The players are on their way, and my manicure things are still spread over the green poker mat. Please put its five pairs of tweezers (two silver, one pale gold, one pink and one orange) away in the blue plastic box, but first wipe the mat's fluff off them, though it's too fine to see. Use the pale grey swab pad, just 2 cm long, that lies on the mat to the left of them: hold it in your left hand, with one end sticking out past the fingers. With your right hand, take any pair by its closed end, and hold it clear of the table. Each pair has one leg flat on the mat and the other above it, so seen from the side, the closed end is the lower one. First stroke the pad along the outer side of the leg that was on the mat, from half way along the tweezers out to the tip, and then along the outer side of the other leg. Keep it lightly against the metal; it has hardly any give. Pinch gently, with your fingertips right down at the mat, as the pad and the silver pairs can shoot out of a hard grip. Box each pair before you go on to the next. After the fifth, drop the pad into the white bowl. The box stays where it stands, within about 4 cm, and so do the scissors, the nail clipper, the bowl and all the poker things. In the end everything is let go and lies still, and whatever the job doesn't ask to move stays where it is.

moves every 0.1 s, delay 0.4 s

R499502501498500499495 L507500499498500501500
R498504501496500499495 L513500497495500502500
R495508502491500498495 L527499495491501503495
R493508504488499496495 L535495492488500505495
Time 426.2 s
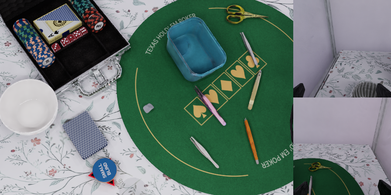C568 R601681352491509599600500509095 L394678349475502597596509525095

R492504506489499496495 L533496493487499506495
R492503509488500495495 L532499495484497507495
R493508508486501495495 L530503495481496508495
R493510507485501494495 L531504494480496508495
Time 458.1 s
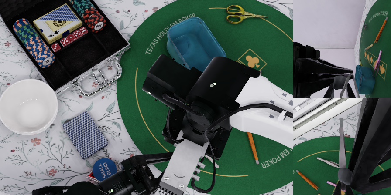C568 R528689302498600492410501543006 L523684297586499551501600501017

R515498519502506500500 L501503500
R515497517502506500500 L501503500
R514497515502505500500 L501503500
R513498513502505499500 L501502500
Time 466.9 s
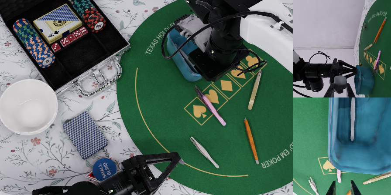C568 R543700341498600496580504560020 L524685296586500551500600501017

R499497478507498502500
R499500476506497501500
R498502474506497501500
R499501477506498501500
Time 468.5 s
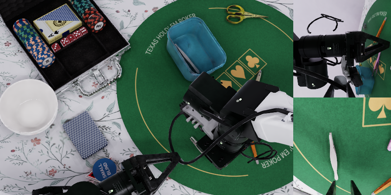C568 R548712304501600496576502565020 L524685296586500551500600501017

R499495494504498501500
R498493497504498501500
R498493500504498502500
R499492501504499501500
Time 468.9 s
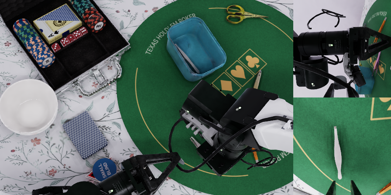C568 R549713302501600496576502565020 L524685296586500551500600501017

R499492501504499501500
R499492501504499501500
R499492501504498501500
R499493501503498501500
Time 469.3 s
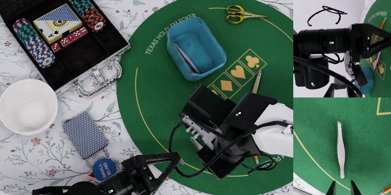C568 R548714300501600496576502565020 L524685296586500551500600501017

R500496500
hold
hold
hold
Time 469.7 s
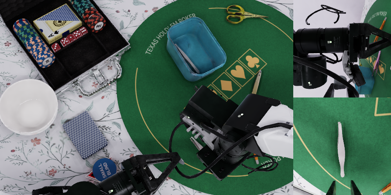C568 R548713300500600498576501565020 L524685296586500551500600501017

R500506499
R500511499
R500514499
R499515500
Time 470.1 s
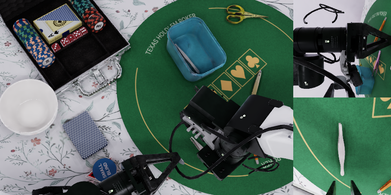C568 R548712301500600500575500566020 L524685296586500551500600501017

R498514501
R498513502
R498513501
R499512501
R500512500
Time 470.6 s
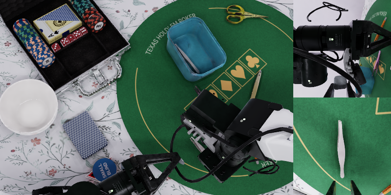C568 R549714300499600500575500566020 L524685296586500551500600501017

R500511500
R500510500
R500510500
R500509499
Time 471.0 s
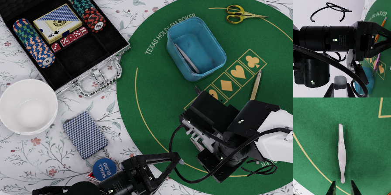C568 R548715300499600501575501566020 L524685296586500551500600501017

R501508499
R501508499499499499495
R501508499499500499495
R501507499499500499495
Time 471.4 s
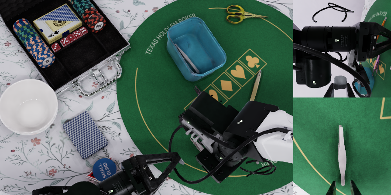C568 R548716301499600501575501566020 L524685296586500551500600501017

R500504500499500499495
R499502500500500500495
R499502500500500500495
R499502500499500500495
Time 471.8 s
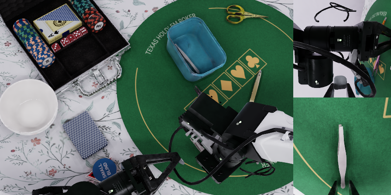C568 R548718300499600500575500566016 L524685296586500551500600501017

R500502500499500500495
R500502500499500500495
R500502500499500500495
R500502500499500500495
